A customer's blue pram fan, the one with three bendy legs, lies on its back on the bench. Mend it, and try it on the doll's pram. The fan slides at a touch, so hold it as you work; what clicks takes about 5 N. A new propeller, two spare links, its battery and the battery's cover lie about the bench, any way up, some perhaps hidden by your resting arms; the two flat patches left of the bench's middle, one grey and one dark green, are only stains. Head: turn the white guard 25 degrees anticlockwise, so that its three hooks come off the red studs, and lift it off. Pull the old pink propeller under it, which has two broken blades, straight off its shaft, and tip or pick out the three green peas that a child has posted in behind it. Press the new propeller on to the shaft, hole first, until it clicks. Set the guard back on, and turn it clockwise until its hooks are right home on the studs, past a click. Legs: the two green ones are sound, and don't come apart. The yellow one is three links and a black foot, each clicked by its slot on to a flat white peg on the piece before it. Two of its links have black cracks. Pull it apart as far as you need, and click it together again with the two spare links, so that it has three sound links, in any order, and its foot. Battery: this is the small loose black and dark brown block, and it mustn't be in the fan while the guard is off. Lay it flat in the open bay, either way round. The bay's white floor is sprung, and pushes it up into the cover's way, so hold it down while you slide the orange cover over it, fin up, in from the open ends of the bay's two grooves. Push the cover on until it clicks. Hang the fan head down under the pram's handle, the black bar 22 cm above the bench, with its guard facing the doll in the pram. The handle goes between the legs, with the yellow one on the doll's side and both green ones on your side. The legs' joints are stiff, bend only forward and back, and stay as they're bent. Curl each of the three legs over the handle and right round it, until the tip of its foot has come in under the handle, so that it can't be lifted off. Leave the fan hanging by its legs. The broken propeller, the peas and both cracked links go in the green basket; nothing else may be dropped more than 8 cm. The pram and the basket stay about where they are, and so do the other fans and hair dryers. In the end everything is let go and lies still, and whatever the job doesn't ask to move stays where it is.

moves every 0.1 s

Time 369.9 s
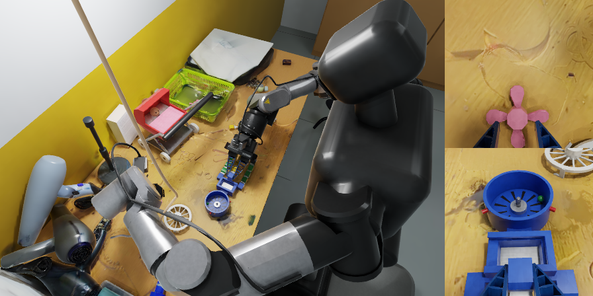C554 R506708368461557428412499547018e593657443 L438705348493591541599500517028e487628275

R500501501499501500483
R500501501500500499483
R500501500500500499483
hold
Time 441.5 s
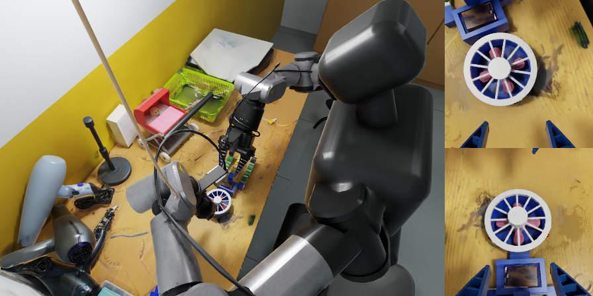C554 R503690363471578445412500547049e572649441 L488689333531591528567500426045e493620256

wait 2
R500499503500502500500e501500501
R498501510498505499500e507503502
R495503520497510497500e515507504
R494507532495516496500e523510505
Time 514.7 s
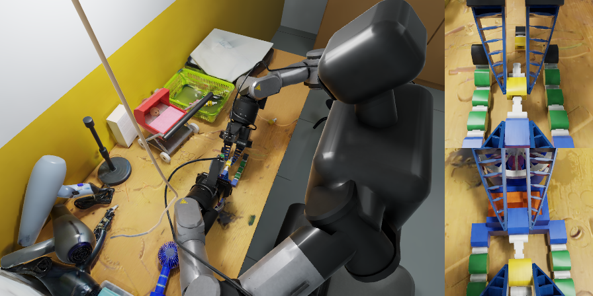C554 R504707381473574439409500540018e584650446 L500706373536544582592499460018e496644262

R498499495
R498499495
R498498495
R498498494
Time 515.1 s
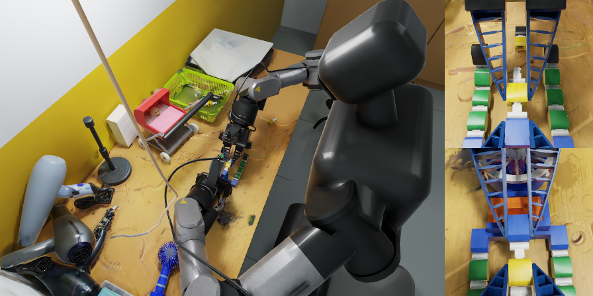C554 R504707380473575439409500541018e583650445 L500706373536544582592499460018e496644262

R498498494
R497497494
R497497493
R498497494
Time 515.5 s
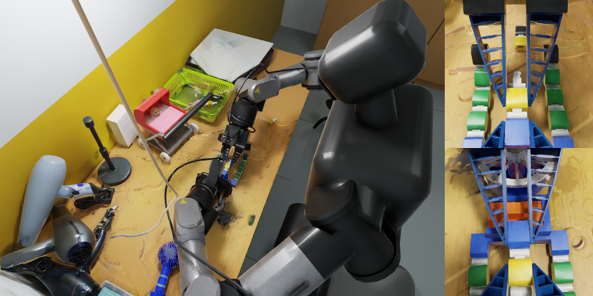C554 R503707379473575439409500540018e582650445 L500706373536544582592499460018e496644262

R498497494
R497497494
R497496493
R497496491
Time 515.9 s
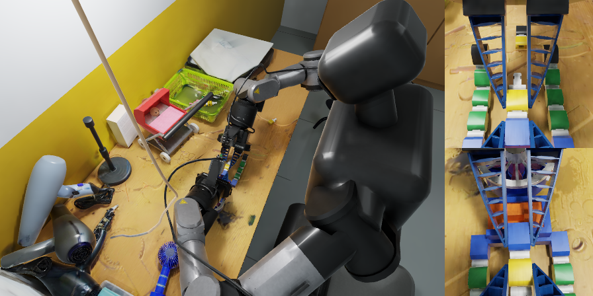C554 R503707378473575440409500541018e581650445 L500706373536544582592500460018e496643262

R497496491
R497496491 L502500501
R500500500500500500490 L503500502
L503500502
L503500502
L503500501
L503500501
R500500499500500500519 L503500501
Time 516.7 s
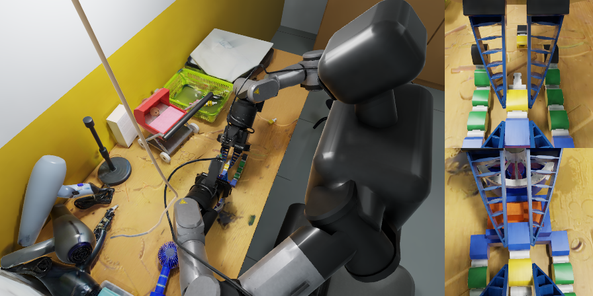C554 R502707378473576440409500541019e581650445 L500706373536545582592500460018e496643262

R500500499500500500519 L503500501
R500500499500500500514 L502500501
hold
hold
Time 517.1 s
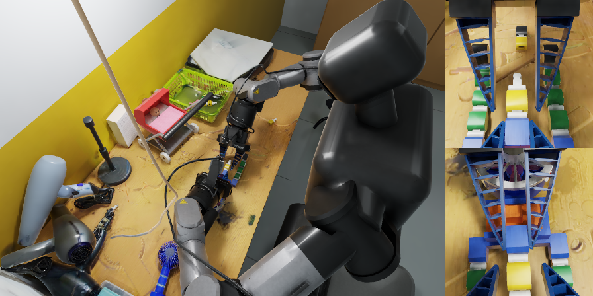C554 R502707378473576440409500541035e581650445 L500706373536544582592500460018e496644262

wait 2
R500480499
R500460499
R498470501
R499491502
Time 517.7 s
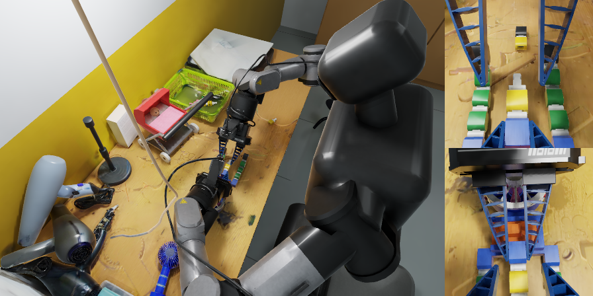C554 R502697377473575440409500541035e580646447 L500706373536544582592500460018e496644262

hold
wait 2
R503501503e503500501
R508504508498500499500e511501504
R515508516495502498500e521501507
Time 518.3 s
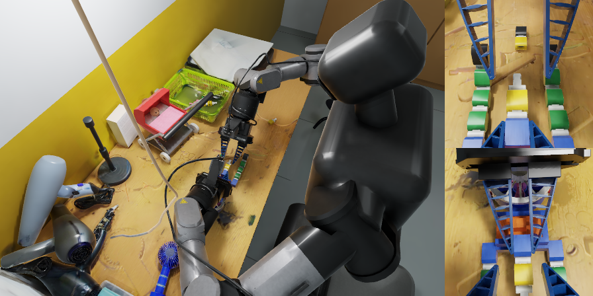C554 R504698379474574438409502541035e583646448 L500706373536544582592500460018e496644262

R521513525493504497500e532500509
R527516533492506496500e540498510
R532517540492508496500e546494510
R536517546493510497500e551489509
